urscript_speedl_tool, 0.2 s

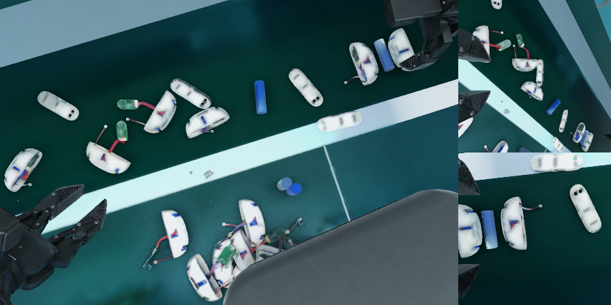R 337 747 350, -12 99 6, -18 -8 98, 89. L -222 638 27, 40 70 59, 85 -4 -53, 41. Camera 837, 0 99 16, 100 0 0

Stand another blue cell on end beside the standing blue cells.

speedl(in_tool([-0.013, 0.005, 0.120, 0.28, -0.09, -0.38]), a=5) # right
rq_move(47) # right
speedl(in_tool([-0.084, -0.151, -0.096, 0.92, 0.24, -0.74]), a=5) # left
rq_move(154) # left
